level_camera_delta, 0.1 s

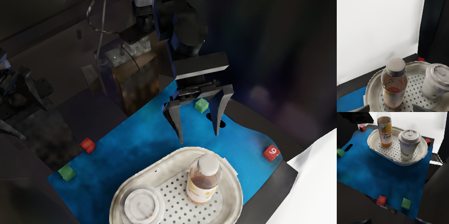R -297 498 294, 75 60 -28, -36 2 -93, 74. L 63 497 262, 24 42 -88, -96 -1 -26, 74. Camera 670, 0 84 54, 100 0 0

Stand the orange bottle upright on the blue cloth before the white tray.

R500500500 L496512499502501500500
